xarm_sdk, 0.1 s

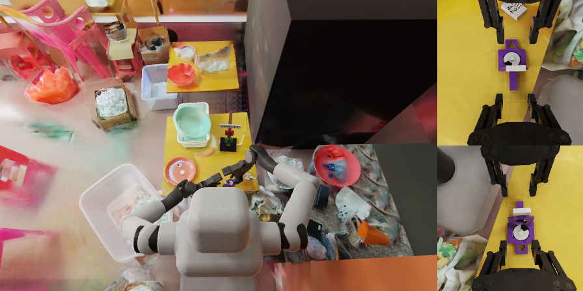R 378 -95 64, -17 37 -91, 92 39 -2, 36. L 345 -14 33, 27 -66 -70, -92 -39 1, 36. Camera -83 4 1414, 46 -1 -89, -2 -100 0
right.set_servo_cartesian([377.9, -95.3, 63.7, -178.8, -24.1, 112.4])
right.set_gripper_position(422)
left.set_servo_cartesian([345.0, -14.3, 33.2, 179.0, -45.7, -66.5])
left.set_gripper_position(426)

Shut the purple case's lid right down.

right.set_servo_cartesian([377.0, -88.4, 66.1, -178.8, -27.9, 112.5])
right.set_gripper_position(428)
left.set_servo_cartesian([348.6, -19.6, 28.5, 179.7, -45.9, -66.4])
left.set_gripper_position(417)
